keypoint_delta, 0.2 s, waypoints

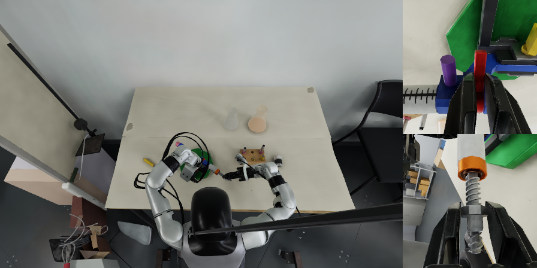R 84 946 362, -93 37 0, 34 86 39, 23. L -37 949 418, 14 95 27, -80 -5 60, 9. Camera 1053, -2 85 53, 100 3 0

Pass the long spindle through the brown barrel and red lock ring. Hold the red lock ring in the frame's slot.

R490498504508521513493482496 L499500500508500495493499506
